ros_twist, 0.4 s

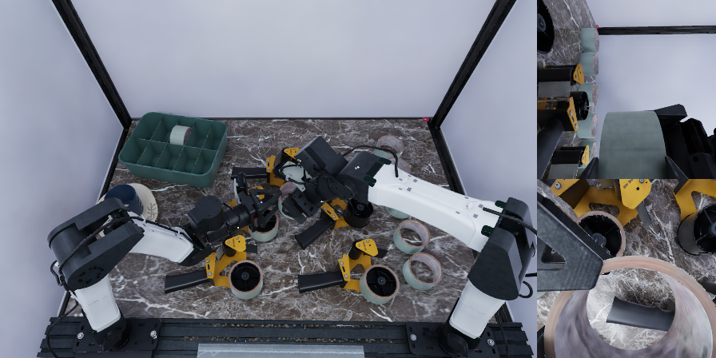R 289 -37 177, 29 41 -86, 79 -61 -2, 87. L 294 13 172, 50 -87 -2, 2 -1 100, 47. Camera -121 12 860, 57 3 -82, 2 -100 -2

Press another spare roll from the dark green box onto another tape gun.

right_twist: {linear: {x: 0.000, y: 0.001, z: 0.002}, angular: {x: 0.00, y: 0.00, z: 0.00}}
right_gripper: {position: 0.068}
left_twist: {linear: {x: -0.005, y: 0.005, z: -0.002}, angular: {x: 0.01, y: 0.01, z: 0.01}}
left_gripper: {position: 0.068}
